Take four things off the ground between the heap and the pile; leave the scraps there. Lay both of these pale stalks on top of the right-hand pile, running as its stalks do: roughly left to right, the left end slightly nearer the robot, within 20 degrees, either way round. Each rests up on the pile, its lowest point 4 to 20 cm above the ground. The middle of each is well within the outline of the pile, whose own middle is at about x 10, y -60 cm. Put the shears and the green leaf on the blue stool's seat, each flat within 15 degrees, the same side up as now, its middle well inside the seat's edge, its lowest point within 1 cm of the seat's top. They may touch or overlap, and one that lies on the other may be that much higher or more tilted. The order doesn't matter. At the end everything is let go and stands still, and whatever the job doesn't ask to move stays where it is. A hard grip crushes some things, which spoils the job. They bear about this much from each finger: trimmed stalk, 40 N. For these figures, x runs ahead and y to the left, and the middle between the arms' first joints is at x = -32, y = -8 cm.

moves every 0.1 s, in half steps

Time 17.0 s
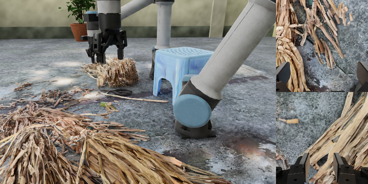C520 R429577591502600498557500582032 L476542436501600501559499581085

R549584285501468502500
R577594265501466502500
R602600261502464503500
R589580312501472502500
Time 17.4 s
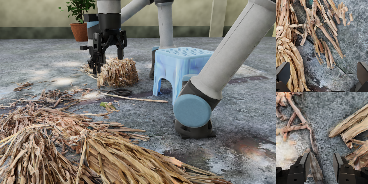C520 R435586566501600499546500589032 L476542436501600501559499581085

R608584311501472502500
R616582328501474502500
R617578344501476502500
R599564376501480502500
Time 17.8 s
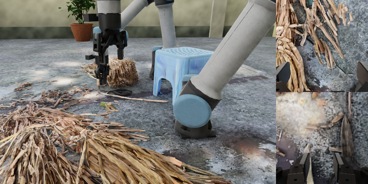C520 R448596543500600499535501594032 L476542436501600501559499581085

R573546417502486499500
R546530452502492499500
R527520476
R514512489
